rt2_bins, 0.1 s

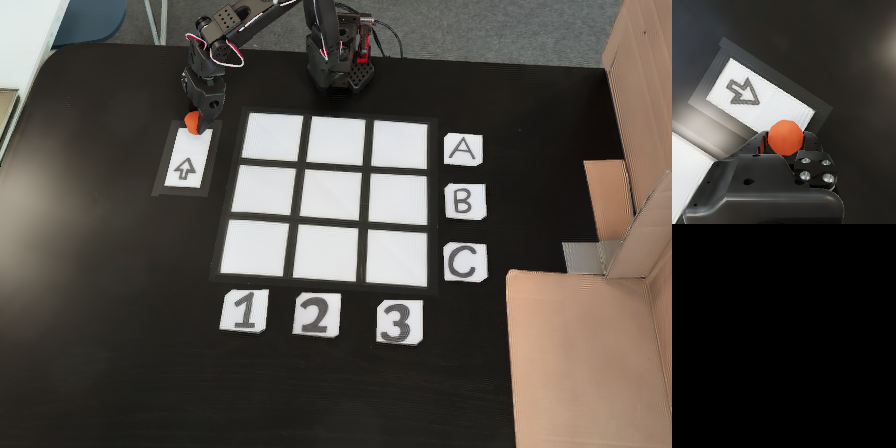R 137 -210 40, 19 -27 -94, -84 -54 -1, 29. Camera 739 43 787, -51 -3 -86, -7 100 1

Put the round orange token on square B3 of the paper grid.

0 128 128 128 128 128 128 255
